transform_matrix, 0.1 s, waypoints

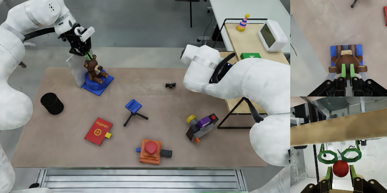R 492 -491 225, -24 -93 -29, 97 -25 0, 39. L 651 270 212, -21 -36 -91, -87 49 0, 9. Camera -2 3 879, 53 -2 -85, 0 -100 2
right matrix: 0.074 0.967 -0.244 0.492 0.277 -0.255 -0.927 -0.491 -0.958 0.002 -0.287 0.225; gripper: 0.039
left matrix: -0.440 -0.874 -0.208 0.651 -0.794 0.487 -0.364 0.270 0.419 0.005 -0.908 0.212; gripper: 0.009

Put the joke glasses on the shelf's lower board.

right matrix: 0.075 0.966 -0.248 0.493 0.275 -0.259 -0.926 -0.490 -0.958 0.001 -0.285 0.224; gripper: 0.080
left matrix: -0.437 -0.876 -0.204 0.651 -0.795 0.482 -0.367 0.269 0.419 0.002 -0.908 0.212; gripper: 0.000
